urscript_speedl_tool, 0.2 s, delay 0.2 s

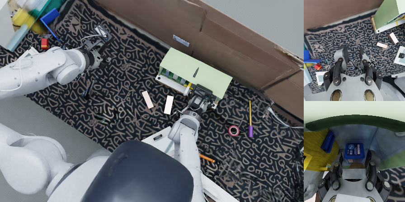R 232 1205 263, 45 29 85, 88 1 -47, 68. L -168 1055 358, 45 79 42, 68 0 -74, 28. Camera 1272, 0 99 17, 100 0 0

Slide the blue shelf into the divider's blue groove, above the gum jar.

speedl(in_tool([-0.006, 0.007, -0.025, 0.00, 0.00, 0.00]), a=5) # right
rq_move(117) # right
speedl(in_tool([0.000, 0.000, 0.000, 0.00, 0.00, 0.00]), a=5) # left
rq_move(194) # left
